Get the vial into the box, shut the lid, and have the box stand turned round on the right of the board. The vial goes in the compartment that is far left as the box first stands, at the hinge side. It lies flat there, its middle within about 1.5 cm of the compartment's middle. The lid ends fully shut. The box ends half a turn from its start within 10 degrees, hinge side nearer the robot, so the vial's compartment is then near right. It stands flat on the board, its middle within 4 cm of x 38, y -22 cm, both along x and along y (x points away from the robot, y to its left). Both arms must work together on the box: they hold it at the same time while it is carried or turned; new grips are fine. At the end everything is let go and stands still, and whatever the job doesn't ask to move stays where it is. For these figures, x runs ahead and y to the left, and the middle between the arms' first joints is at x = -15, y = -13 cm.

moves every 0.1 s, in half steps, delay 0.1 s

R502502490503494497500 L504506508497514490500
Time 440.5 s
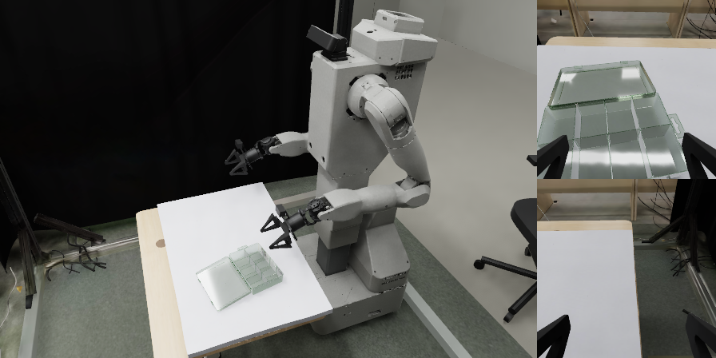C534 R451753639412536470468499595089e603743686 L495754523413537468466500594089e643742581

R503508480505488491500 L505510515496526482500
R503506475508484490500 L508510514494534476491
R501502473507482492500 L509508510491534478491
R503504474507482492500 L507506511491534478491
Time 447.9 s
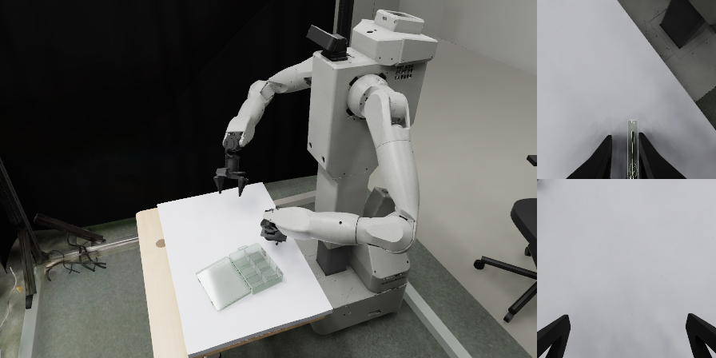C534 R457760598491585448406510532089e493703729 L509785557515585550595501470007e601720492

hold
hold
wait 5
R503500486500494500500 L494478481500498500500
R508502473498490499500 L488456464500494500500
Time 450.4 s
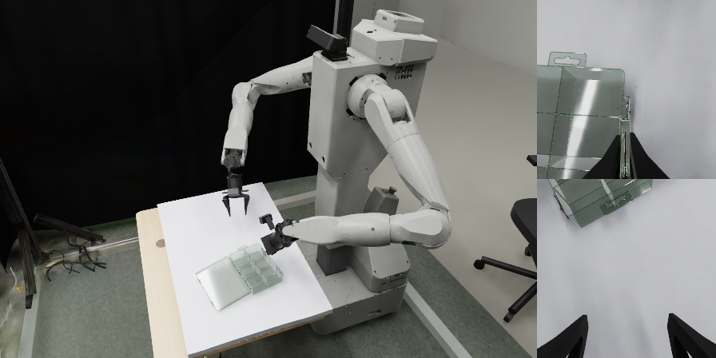C534 R468764566510581443401508493059e473695703 L497770527463581546580502561007e623710487

R507494447495486502500 L493492474505462498500
R514500450496484500494 L489494477505462498500
R515504452497484501500 L491496479505462498500
R515502452497486503494 L491496479503462497500
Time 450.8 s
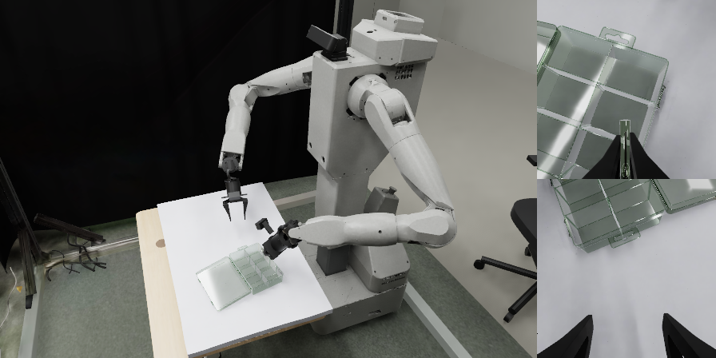C534 R469764557515580442402506483051e470695694 L495769519453581535560500580007e628714492

R512498449497486503500 L491498479503462497500
R514498450497486503494 L491496479503462497500
R514500452497486503500e500518453 L489496479503460497500e503540544
R516500451496484500494e504522455 L488496481503462497500e497540544
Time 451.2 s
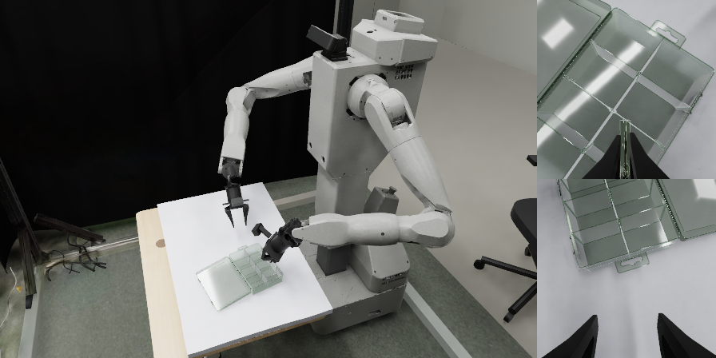C534 R471764549519579442404503473043e468695686 L493769513447582520535500594007e630720499

R518506451496486499500 L487494478503464497500
R519508454497486501494 L484492473503460499500
R519502454497486503500 L488490468502462494500
R514496450497486503494e505514451 L482482455497460497500e478472460
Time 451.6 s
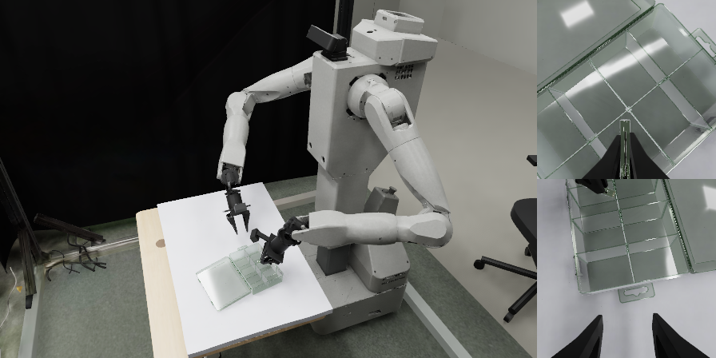C534 R474765540524578442407502464036e468698677 L492771510447584508509496600007e629722500

R512496449497484503500e508520450 L477478451497458497500e473492480
R517502449496486500494 L478482460499460497500
R522506451496486500500 L479486469503462499500
R520508456497486501494 L480490478504462500500e472540535
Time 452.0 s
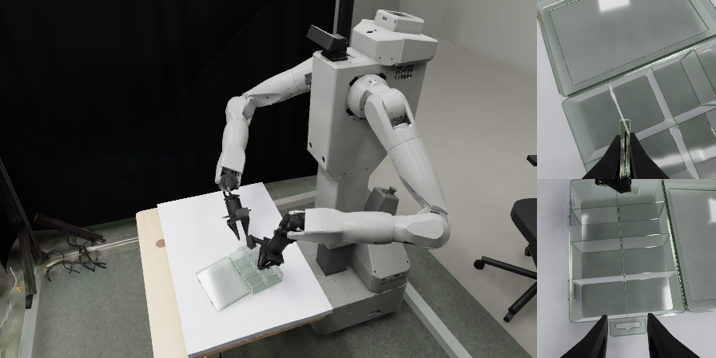C534 R476765531529577442411499455028e469699668 L489769500449586490480500598007e625722498

R516508461499488502500 L482494479503464499500e470534529
R506500472499494502500e512518473 L482488485502478501500
R504504484e515524488 L483494487501488503500
R507512494 L487502484501492503500e487480472
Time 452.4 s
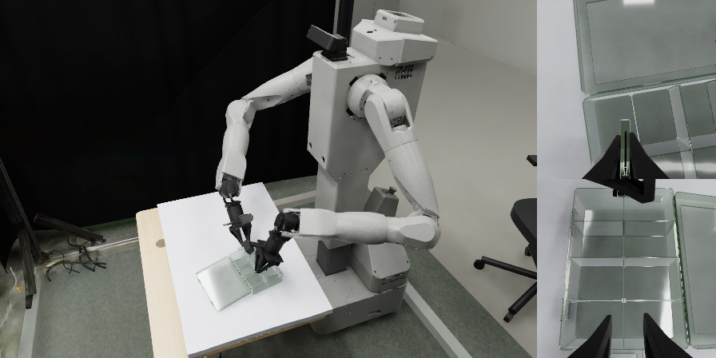C534 R478764525531576443414497450024e470701662 L488769497453586482464500593007e622726502

R506522502501498498500 L490504481502492501500e488466457
R504518500 L489496477500496500500
R501510496 L486488467497492503500
R503510497 L487494478499492502500e485472465
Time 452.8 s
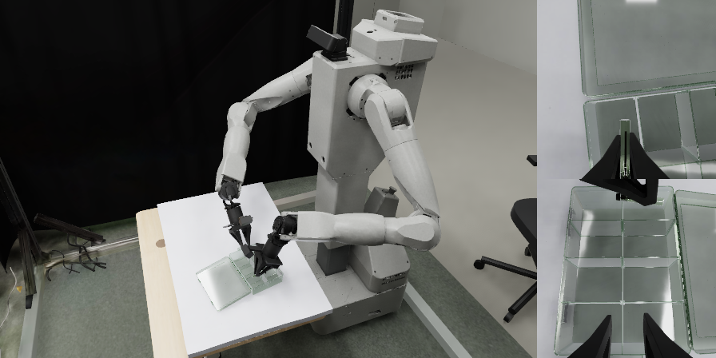C534 R477768526531576444414498450024e471703662 L487771494454587480459500591007e620723497

R506510496e512518496 L490502488502494501500e485464458
R506508496e512518496 L490494486
R510508497 L488480470494496504500
R507502498 L490484488e495486485
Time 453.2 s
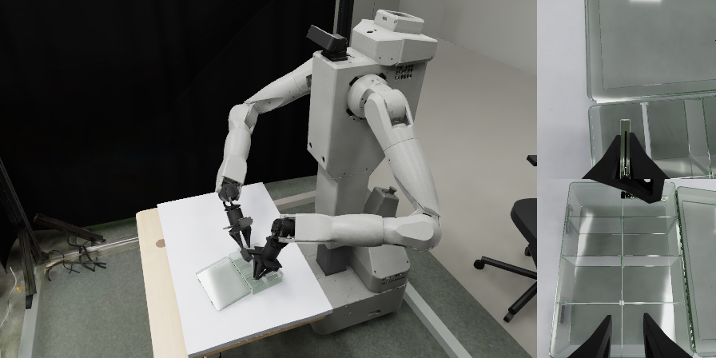C534 R478770526532576444414498449024e473705662 L486772492455587478457500590007e619719494

L494492498e496488488
L497490497
L492486493
L494492498
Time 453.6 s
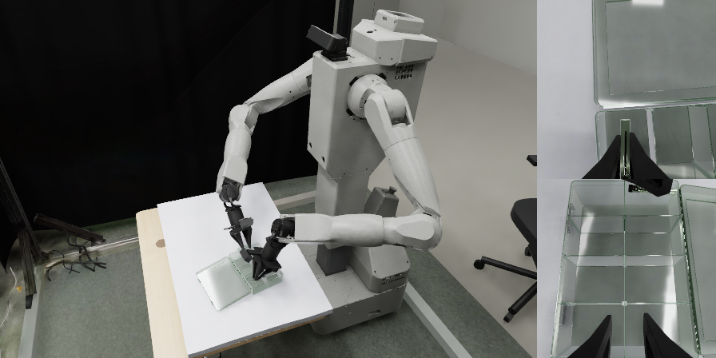C534 R478770526532576444414499449024e473705662 L486772492455586478456500590007e618718492

hold
hold
hold
hold
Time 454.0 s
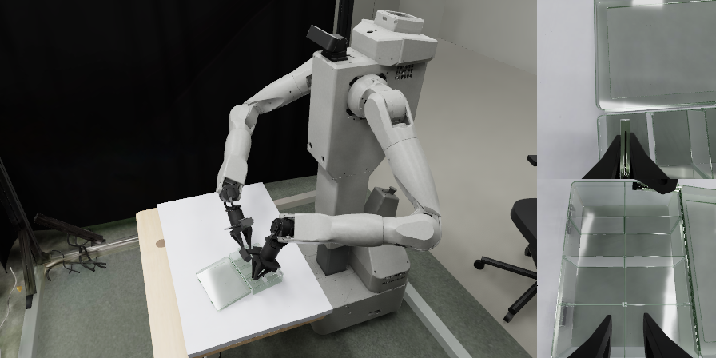C534 R479770526532576444414499449024e473705662 L486772492455586478456500590007e618718492

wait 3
R502500501 L501512503
R505500504 L505524504
R505502504 L504534506e498488489
L504536501e495486485
L502528494
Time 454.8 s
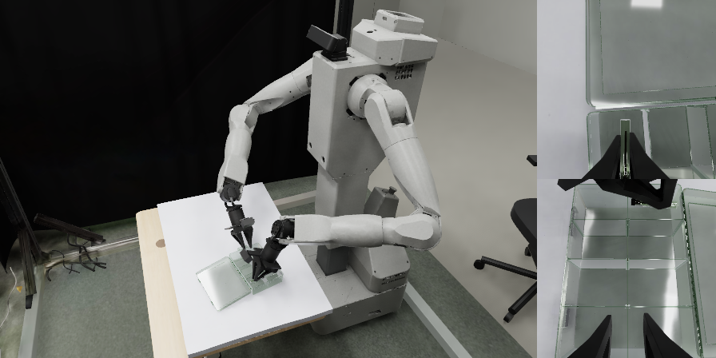C534 R480770526532576444414499449024e473705662 L487779496455587480458499591007e618717492

L495512485
L495510492
L496510499e493490489
L500506500500500500507e495488490
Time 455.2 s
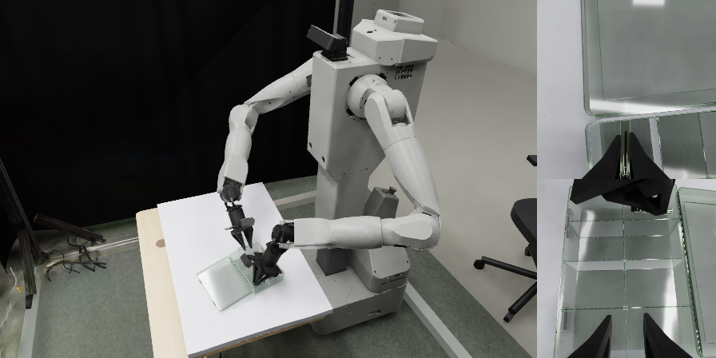C534 R480770526532576444414499449024e473705662 L486781494454586478457500590007e618716490

L500498496500500500507
L499496491500500500506
hold
hold
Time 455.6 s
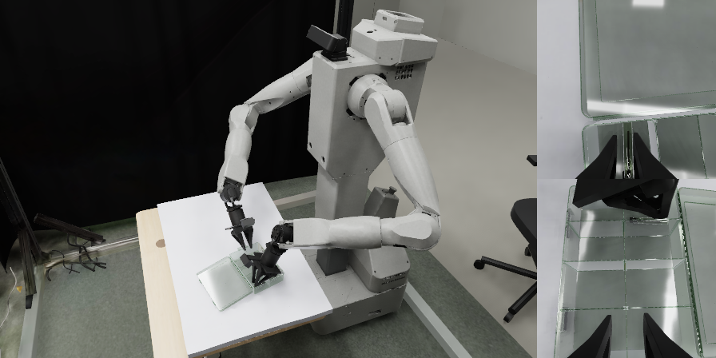C534 R480770526532576444414499449024e473705662 L486780493454586478457499590013e617715489

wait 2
L500484500
L500468500
L499452497
L496440499
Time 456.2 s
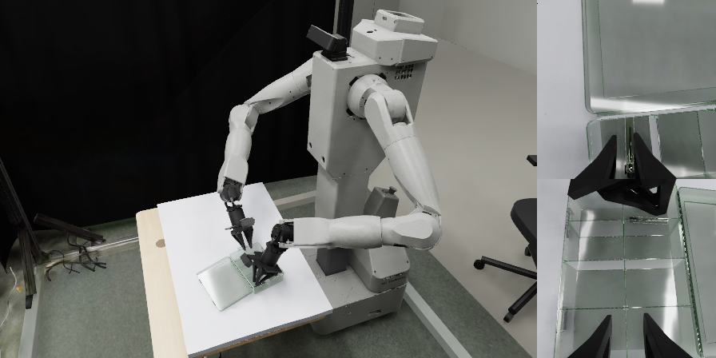C534 R480770526532576444414499449024e473705662 L486776493455587479456499590013e617713488

R500508500 L505464481495492507511e510470478
R500516500 L511488464494484511511e517474483
R501514498 L515502465495486507506
R499516497e512516496 L510518484497494501500
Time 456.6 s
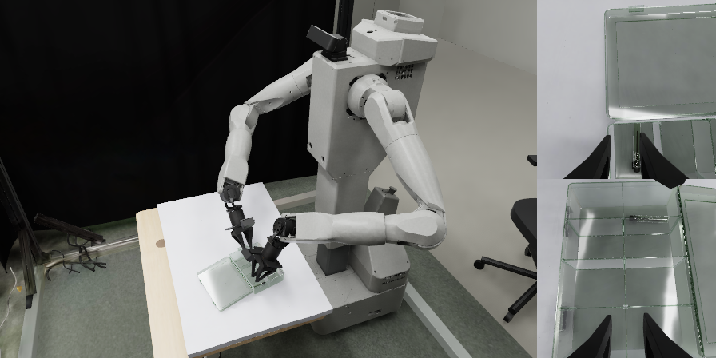C534 R479771526532576444414499449024e474706662 L487770488452583473450499587023e619710485

R501518498e512516496 L506528500
R507518498 L502526505
R506512496 L500522504
R503510497 L499518502
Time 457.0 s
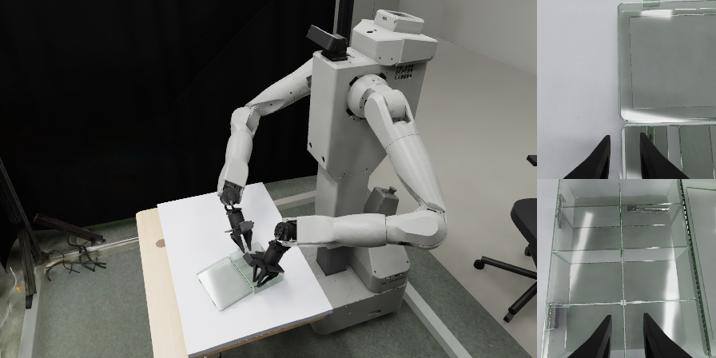C534 R479775526532576444414499450024e475708662 L487774487452584473450500587023e619710486

R503508497 L499518502
R503508497 L499518502
R503508497 L499512504
R505506498 L499510502
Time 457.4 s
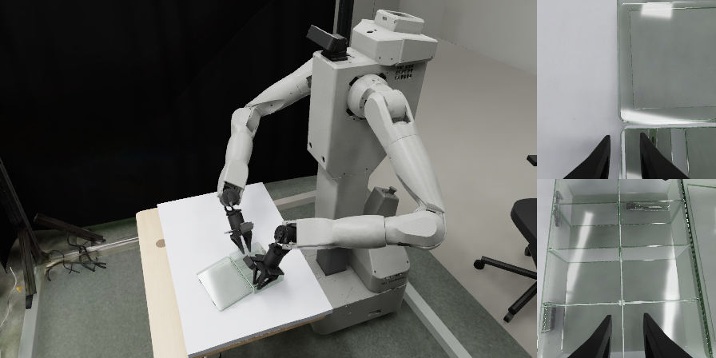C534 R478776526531576444414498450024e475709662 L488777487453584473450500587023e619711487

R505506498 L499510504
R503504497500498500476 L499508504500500500477
R503502497500498500476 L499504504500500500477
R503500497500500500490 L499500502499500502490
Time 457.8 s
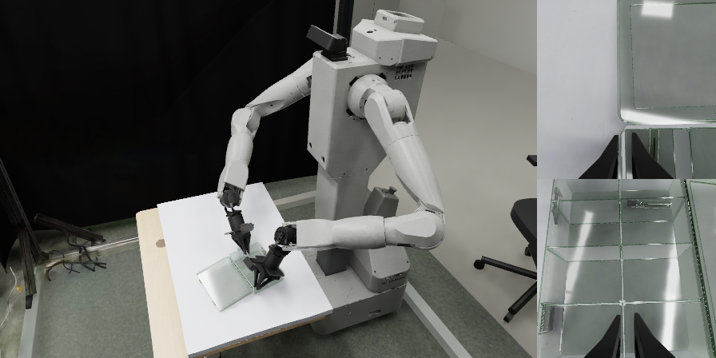C534 R480777526533576444414499448003e476709661 L487778487453583472449500586003e619712487

R498500495 L500502504
R497500497
R497500497
R496500499
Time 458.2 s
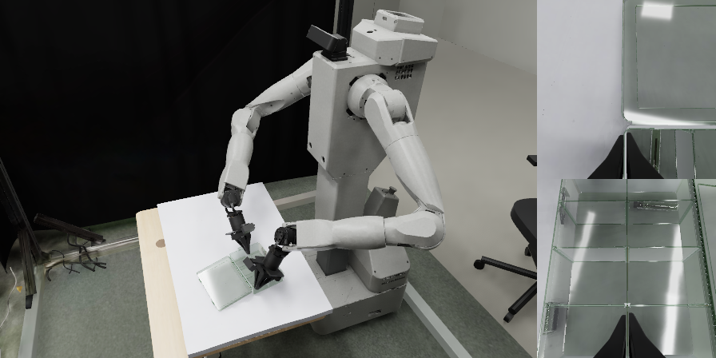C534 R480777526532576444414499449003e476709661 L487778486452583472449500586003e619712487

hold
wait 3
R496490505500504500498 L493492506503504499498
R496482511500506500498 L488482510503508499498
R492482529500518500498 L462480527502520501498
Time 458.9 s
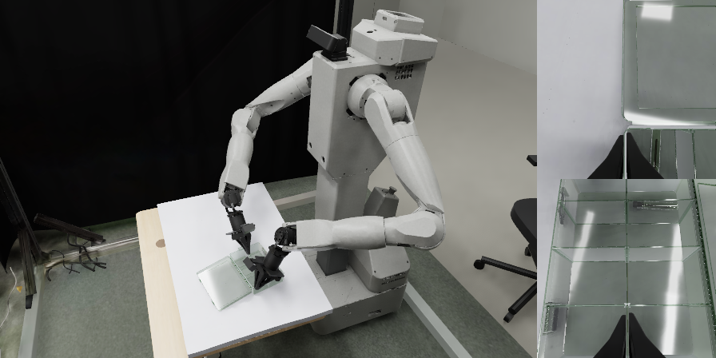C534 R480776527531577444413499450003e476710664 L487778487453584473451501587003e618712487

R483484545498530499498 L444484543502530501498
R484488537497522501498 L452486533502524501498
R486494538498520499498 L452492538502522501498
R485496541500528500498 L444494541501528503498
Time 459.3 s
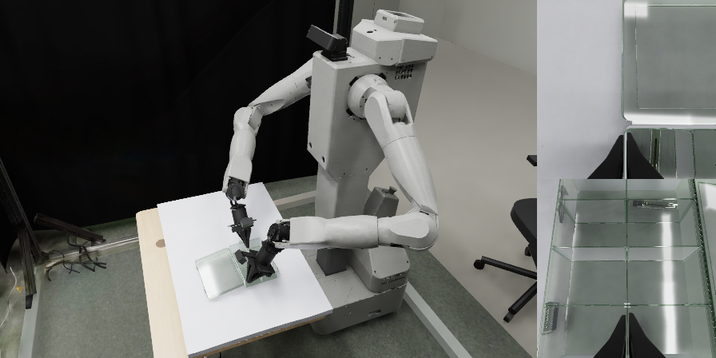C534 R478775534522577440406499465003e478713673 L479777494448583481466500594003e612713487

R489494530497522501498 L456494533500522500498
R487496536496520499498 L454492538502522501498e454490487
R484492539498526499498 L445492546502528501498e446486484
R485492529497524501498 L451488535500524500498
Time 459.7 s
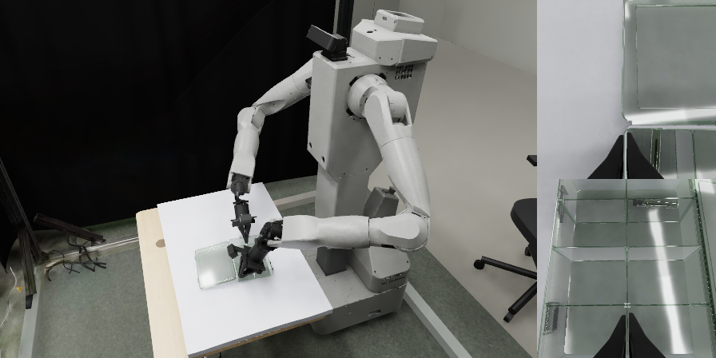C534 R477776541511578438401500483003e483717681 L470778502446584490483501599003e605713486

R486490527496522500498 L449484534500524500498
R481490534497526501498 L443490545502528501498e443488492
R487492529497522501498 L458494540502524501498e450482486
R486494531496522500498e517506536 L453490542502524501498
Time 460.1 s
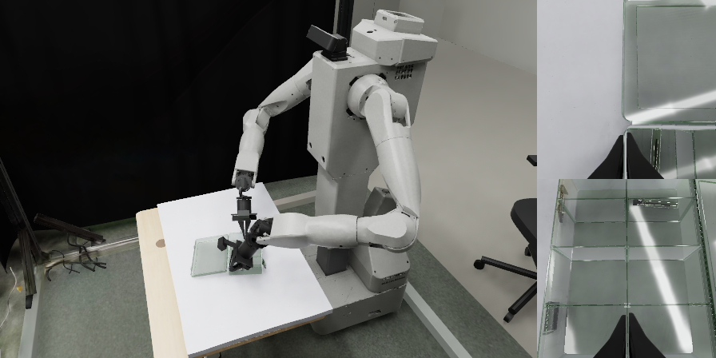C534 R475776548501577437400500499003e488722688 L462777509445584499500501600003e596712485

R484490532497528501498e517506536 L443486545502528501498
R482488525497522503498 L454488538502522501498
R481490529497522503498 L454488543500522500498e444482494
R485492529498526499498 L450490550502526501498e436478494
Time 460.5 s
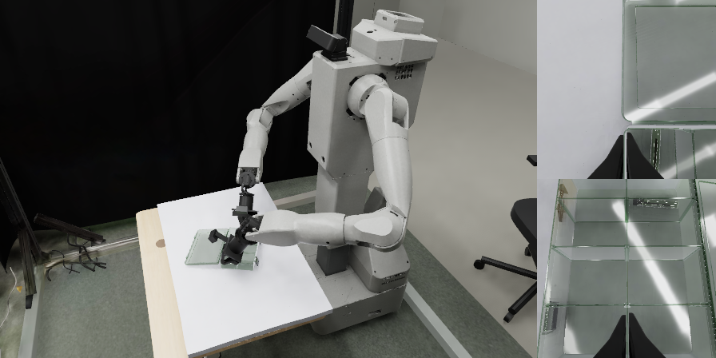C534 R473775553490578438401499515003e493724694 L454777517445583508515500599003e586710484

R489492524496522500498e515506523 L456492544500526500498
R480490525495522502498e508498524 L447482545499526502498
R476484530497526501498 L446484553502526501498
R479486522497522503498 L456486544502522501498
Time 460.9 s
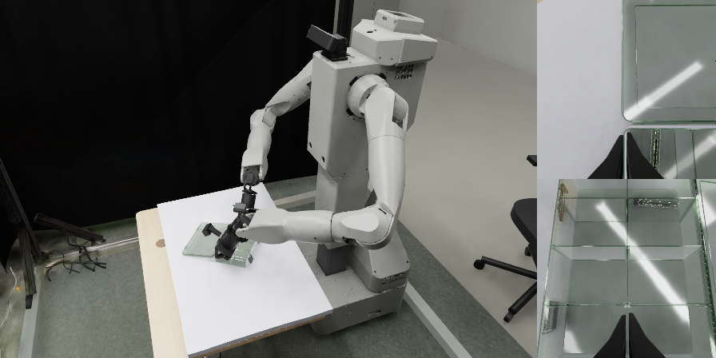C534 R472775559480578441405500532003e497727698 L446777527449584518534500594003e576708485

R484490522497524503498 L458490544500522500498e440476501
R488494526498526499498e511502517 L457494552502526501498e435472504
R486492520496524500498e498492516 L462492546500524500498
R500500500500500500498 L500500500500500500498
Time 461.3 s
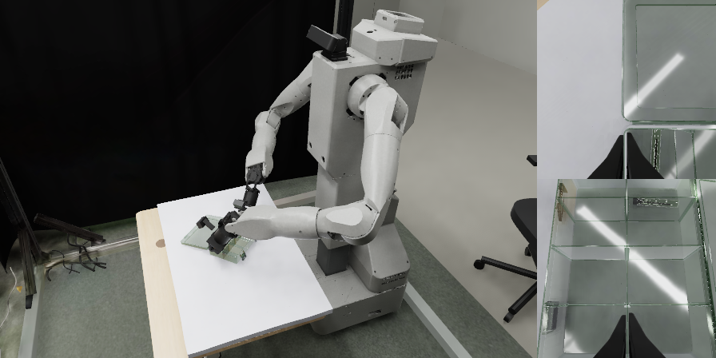C534 R471776563470578445412500547003e502729700 L441777535451584525546501589003e568706486

R500500500500500500498 L500500500500500500498
R499494497 L501494498
R498494499 L498492499
R497494497 L498492495
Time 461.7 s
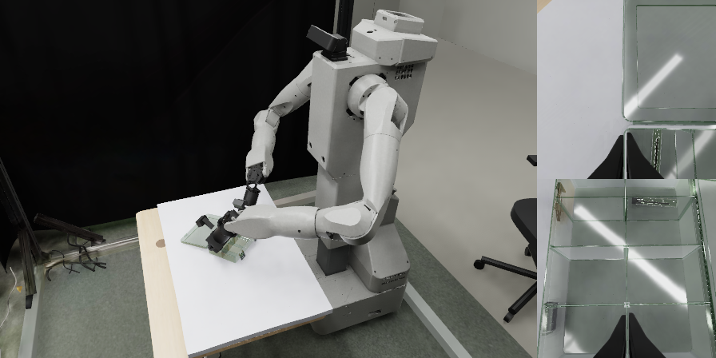C534 R471776563470579446412499547003e501728700 L441778536452584525546501589003e567706486

R497494497 L498492495
R497494497 L497492497
R496484500496504500498 L493482502500502500498
R494476504498506499498 L488474508500506500498
R487474512497514501498e493490508 L476470525502514501498
R483476517497520501498e492490510 L463472536501518503498
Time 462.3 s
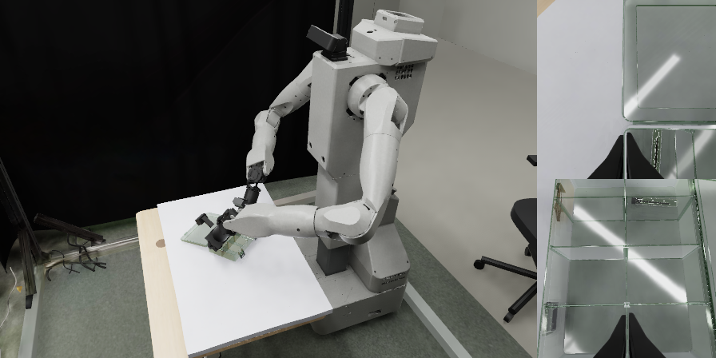C534 R471774564469578446414501551003e502729701 L441775538453584527551500586003e564705487

R476484525499524502498 L453480551501524503498
R472492530499528502498 L450488560499526502498e427474520
R473496528499530502498 L451492563499528502498e423474523
R475496527499530502498 L453492559499528502498
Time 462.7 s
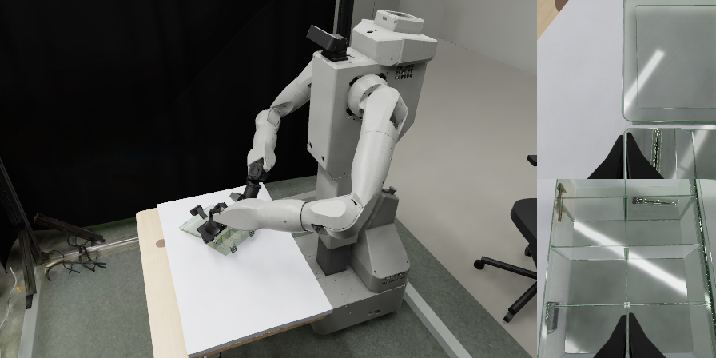C534 R468773569460579453425501566003e504730702 L433774549459584535565501576003e553701490

R473496526499528502498 L453490559500528500498
R475498527499530502498 L456494563500528500498
R475498527499530502498 L457494565500528500498
R474496525499530502498 L458492563500528500498
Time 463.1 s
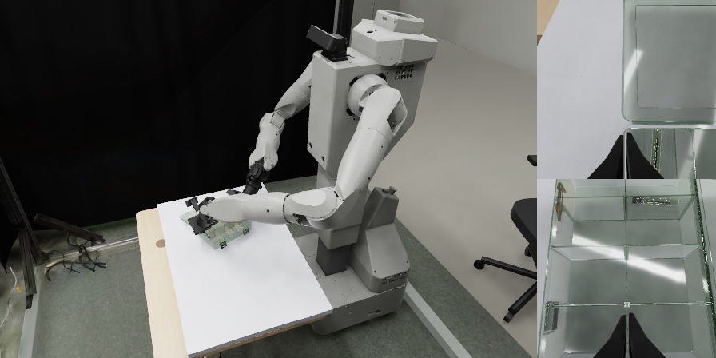C534 R463772574452579462438500579003e512735700 L425774561466584543579500562003e540698497

R473500526499532502498e690600423 L463496565500530500498
R481508529500536500498e711598396 L467498567500530500498
R484516532501538498498e714588383 L474506565500528500498
R485522535500540496498e705572377 L476512566500528500498
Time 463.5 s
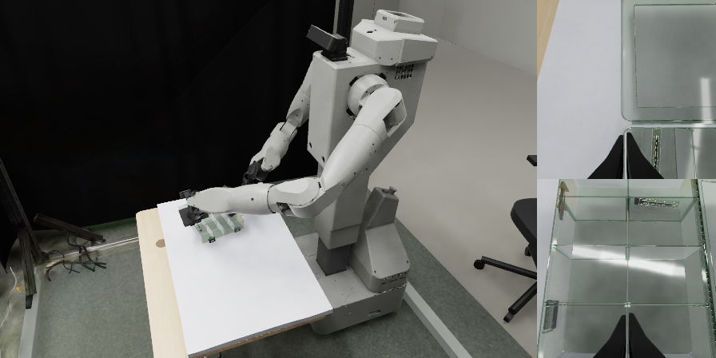C534 R457772578444577469450498587003e529744692 L417773571474584548588501547003e529696505

R490526533500538496498e673554389 L484516556500522500498e462512556
R494530528498534495498e640536404 L488520545498518499498e473518550
R499530519498524495498e601522428 L499522525501510498498
R507528509498512495498e566512454 L505524510
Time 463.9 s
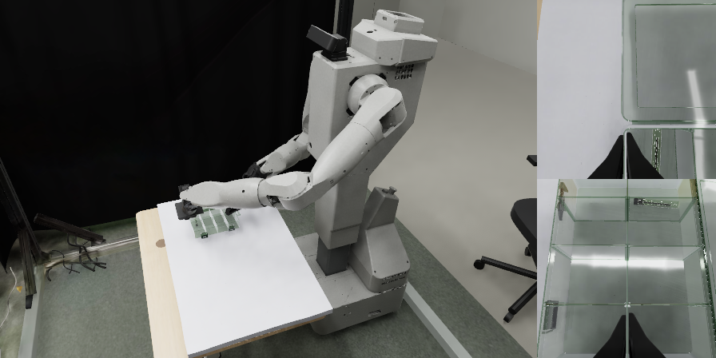C534 R455774581440577478466500594003e548751681 L414775581480584551594502534003e523697513

R509516499500502496518 L505514498501500498518
R500504500501500498518 L501502496501498498518
R496496500499500502514 L497496497500498500514
R502496494 L495498496
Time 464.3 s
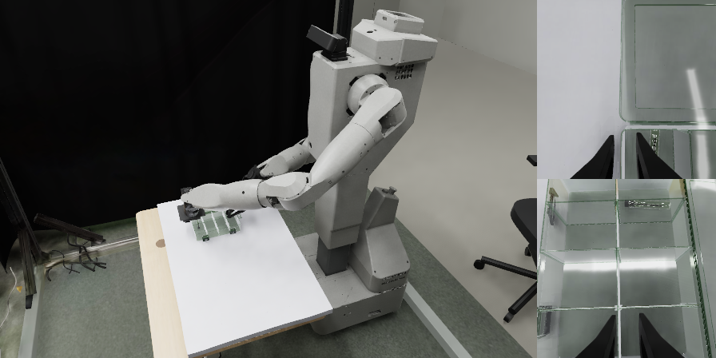C534 R454776583440578481468499595019e554752676 L416778581481584551594500534019e522698515

R504498495 L495498496
R503500497 L496498499
R503500497
R503472497500498500505 L498470499500500500505
R501444498500500500505 L498442499500500500505
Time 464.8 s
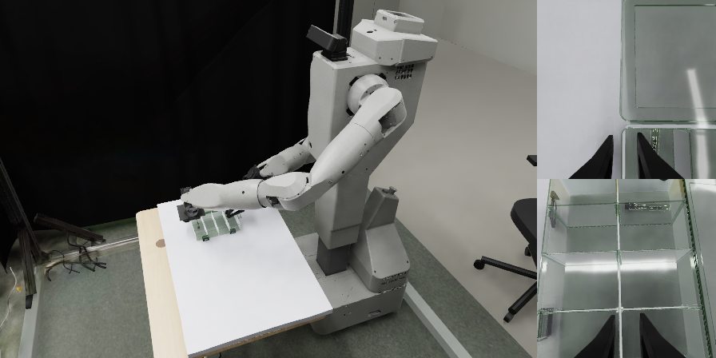C534 R455775583440578480467499594021e553752676 L416778581481584550594500535020e523698513

R484452496496484500500e489500500 L509446486505484504500
R470476493492468504500 L519466473507468509500
R458496510497460508500 L540496459508462507500
R445500527501462509500e374460622 L564530460508462501500
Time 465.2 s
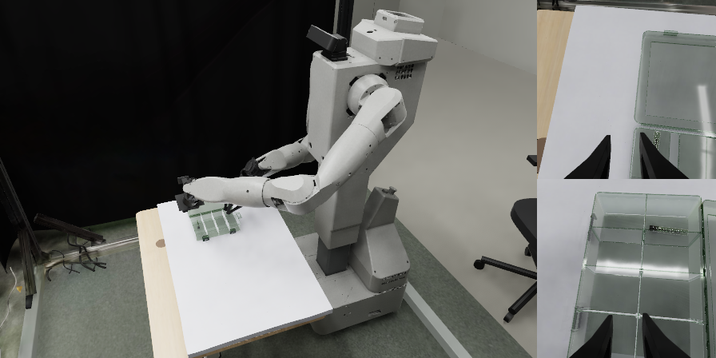C534 R454768579444576468454504589023e549751679 L414764579468580550588505548023e528698507

R441494521498458510500e356442626 L565532468511464500500e596566465
R443490511497452509500e345424626 L558516476510464502500e593562474
R439492514497448509500e339406626 L548504475511462506500
R431490519496444511500e336392621 L556508482511464504500
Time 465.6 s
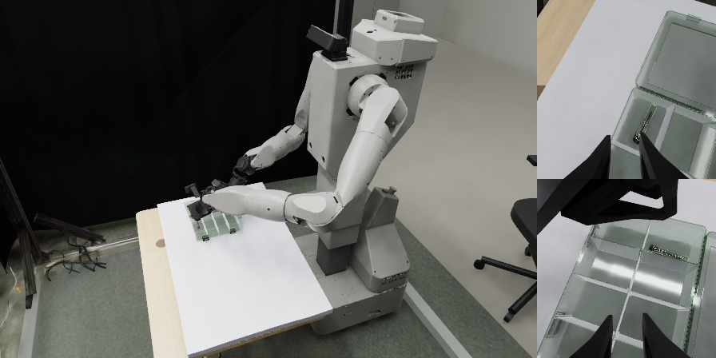C534 R447768580449573455436503577023e531745696 L423766572452576544571504570023e545708500

R422488527496442511500e337380613 L553510473509462503500
R416488531498442512500e346374599 L556516476509464503500
R413488528498440512500e357376575 L557518485508464501500
R413488521500440511500e370384552 L553516490506464500500
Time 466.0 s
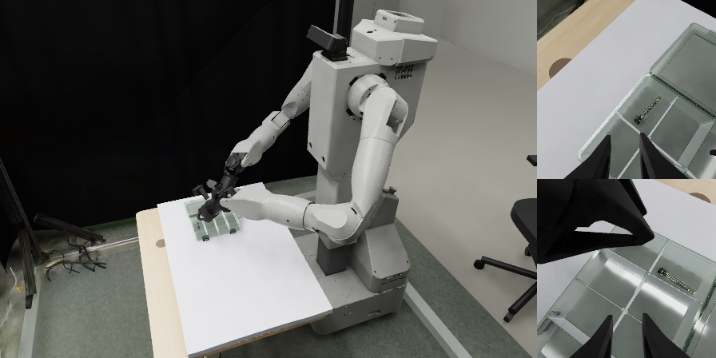C534 R441767579463569438416503554023e510731709 L431764565435569531545502589023e562718499

R415490511504438508500e377394521 L550514497504464500500e558540517
R416492501506438507500e382404495 L552514504503464497500e549538522
R417492489507436505500e387414471 L549512507503464497500
R419492483507436505500e392420452 L543508505503462497500
